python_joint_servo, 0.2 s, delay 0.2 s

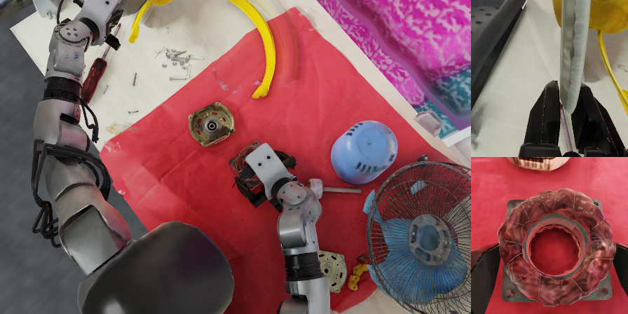R joints -63 -11 46 17 10 41 46, 278 97 30, 5 69 -72, 100 -8 -1, 81. L joints -24 70 15 50 -28 23 -32, 276 516 90, 73 32 -61, 22 -95 -24, 9. Camera 123 -13 949, 15 16 -98, 74 -67 0
right.servo_j([-1.095, -0.193, 0.802, 0.296, 0.169, 0.713, 0.808])
right.gripper.move(0.081)
left.servo_j([-0.422, 1.227, 0.264, 0.875, -0.487, 0.400, -0.563])
left.gripper.move(0.009)

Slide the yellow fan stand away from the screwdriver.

left.servo_j([-0.240, 1.151, 0.426, 0.424, -0.634, 0.726, -0.212])
left.gripper.move(0.000)
